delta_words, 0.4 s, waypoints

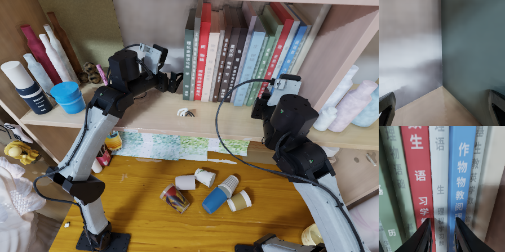R 242 329 439, 20 0 98, 98 0 -20, 26. L -57 338 574, 62 9 78, 78 3 -63, 97. Camera 868, 1 74 68, 100 -1 0

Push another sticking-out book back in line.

R right 1 away 11 tipnear 1 cw 1 L right 4 down 1 near 1 tipaway 0 open 1
